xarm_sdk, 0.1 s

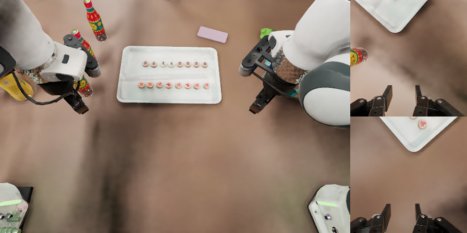R 278 -257 173, 0 0 -100, 75 -66 0, 42. L 271 265 173, 0 -1 -100, -75 -67 0, 41. Camera 0 0 700, 41 -2 -91, 0 -100 2
right.set_servo_cartesian([278.4, -257.3, 173.0, -179.9, -0.2, 48.7])
right.set_gripper_position(405)
left.set_servo_cartesian([271.4, 264.6, 173.3, 180.0, -0.4, -48.2])
left.set_gripper_position(395)

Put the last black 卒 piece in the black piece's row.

right.set_gripper_position(399)
left.set_servo_cartesian([272.4, 264.0, 173.4, 179.9, -0.3, -48.1])
left.set_gripper_position(399)
